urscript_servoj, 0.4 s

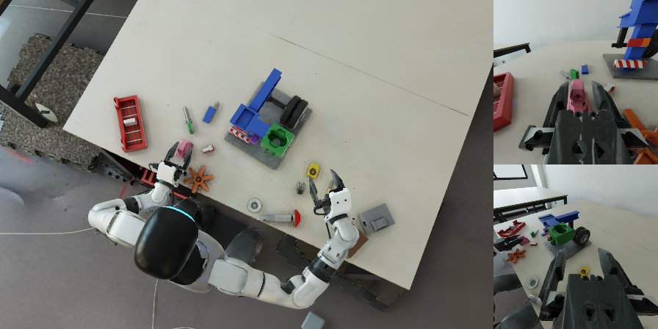R joints -13 -68 -13 11 54 22 57, 333 -253 222, 73 65 -20, 66 -75 0, 57. L joints -2 43 -52 5 -27 -38 44, 288 164 45, 100 3 1, 3 -100 -1, 41. Camera 27 -169 1398, 21 9 -97, 41 -91 0
servoj([-0.2255, -1.1837, -0.2323, 0.1948, 0.9501, 0.3823, 0.9870]) # right
rq_move(83) # right
servoj([-0.0282, 0.7420, -0.9027, 0.0852, -0.4772, -0.6668, 0.7672]) # left
rq_move(131) # left

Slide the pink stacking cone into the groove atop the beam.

rq_move(82) # right
servoj([-0.1180, 0.7080, -0.8834, 0.1668, -0.5615, -0.6344, 0.7082]) # left
rq_move(130) # left
